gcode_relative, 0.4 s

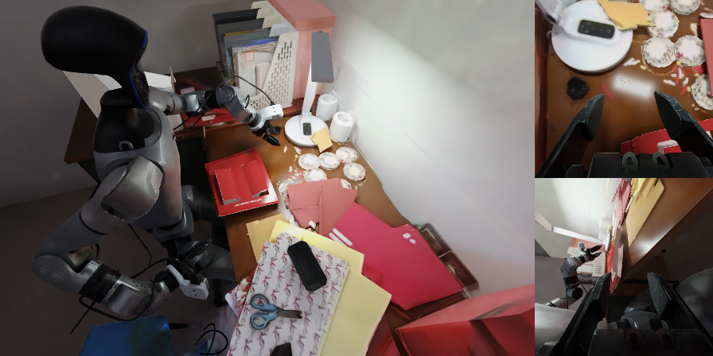R 69 -173 41, 84 50 -24, -8 -32 -95, 47. L 361 148 73, 64 -8 -77, -12 -99 0, 66. Camera 150 -427 647, 18 57 -80, 95 -30 0

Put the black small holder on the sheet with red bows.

T1 G91 G1 X-1.5 Y0.7 Z-11.5 A5.8 B0.1 C-1.2 S45.6
T2 G91 G1 X3.1 Y22.1 Z-6.3 A0.0 B0.2 C5.6 S66.2
